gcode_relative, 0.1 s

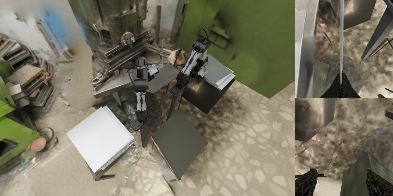R 21 -537 234, 12 -12 -99, -12 98 -13, 64. L 201 -99 405, -14 -67 -73, -93 34 -13, 1. Camera -339 515 1358, 38 -38 -85, -71 -71 0

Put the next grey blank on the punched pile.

T1 G91 G1 X5.1 Y-1.3 Z8.6 A-0.5 B0.8 C1.2 S64.5
T2 G91 G1 X-1.6 Y-1.7 Z-6.6 A1.4 B0.2 C0.3 S0.0
